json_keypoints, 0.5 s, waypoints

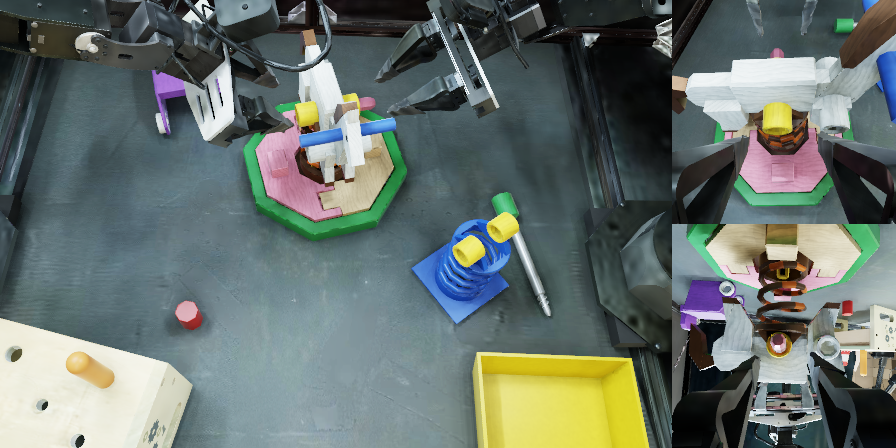R 180 -98 156, -22 85 -49, -96 -27 -4, 40. L 141 34 178, 22 -69 -69, -97 -26 -4, 47. Camera -261 -11 699, 44 -4 -90, 1 -100 5
{"right": {"points": [206.0, -199.4, 214.2, 208.6, -89.6, 157.2, 150.7, -106.2, 154.6]}, "left": {"points": [115.5, 116.7, 260.8, 108.8, 25.2, 176.5, 173.7, 42.4, 179.5]}}

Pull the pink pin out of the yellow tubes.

{"right": {"points": [206.1, -199.3, 214.3, 208.7, -89.5, 157.2, 150.6, -106.1, 154.6]}, "left": {"points": [123.1, 106.5, 242.3, 118.0, 11.2, 162.0, 183.5, 29.5, 165.0]}}
